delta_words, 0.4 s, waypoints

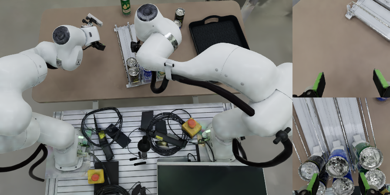R -9 937 545, -1 99 14, 100 1 -3, 70. L -280 1020 666, 15 87 47, 86 12 -50, 83. Camera 1120, -1 94 33, 100 1 0

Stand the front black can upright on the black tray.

R left 42 down 1 near 32 tipnear 5 cw 8 tipleft 1 close 1
